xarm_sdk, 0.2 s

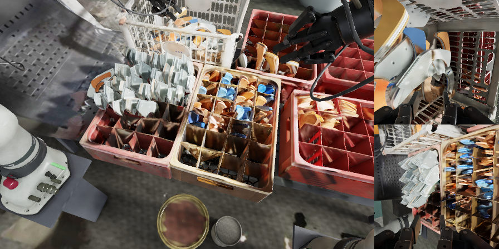R 353 -171 391, 0 71 -71, 0 -71 -71, 32. L 700 220 226, 1 -79 -61, 0 -61 79, 40. Camera -98 -78 718, 51 16 -85, 30 -95 0
right.set_servo_cartesian([353.0, -171.1, 391.4, -135.1, -0.1, -0.1])
right.set_gripper_position(307)
left.set_servo_cartesian([699.7, 219.9, 225.6, 127.5, -0.1, 0.4])
left.set_gripper_position(381)

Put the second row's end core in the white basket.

right.set_servo_cartesian([353.0, -171.2, 391.3, -135.1, -0.1, -0.2])
left.set_servo_cartesian([697.3, 225.2, 271.1, 127.6, 0.0, 0.2])
left.set_gripper_position(390)
